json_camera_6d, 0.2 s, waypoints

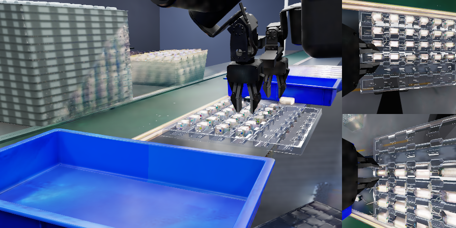R 357 -72 1277, 11 91 40, -89 -9 44, 31. L 196 -20 968, 10 91 40, 89 10 -44, 30. Camera 264, 0 -98 -21
{"right": {"position": [0.357, -0.072, 1.277], "rotation": [-0.436, 0.403, -0.804, -0.894, -0.089, 0.440], "gripper": 0.031}, "left": {"position": [0.196, -0.020, 0.968], "rotation": [0.443, -0.404, 0.800, 0.891, 0.095, -0.445], "gripper": 0.030}}

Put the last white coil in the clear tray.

{"right": {"position": [0.355, -0.100, 1.272], "rotation": [-0.436, 0.402, -0.805, -0.894, -0.093, 0.438], "gripper": 0.029}, "left": {"position": [0.196, -0.020, 0.968], "rotation": [0.444, -0.406, 0.799, 0.890, 0.096, -0.446], "gripper": 0.029}}
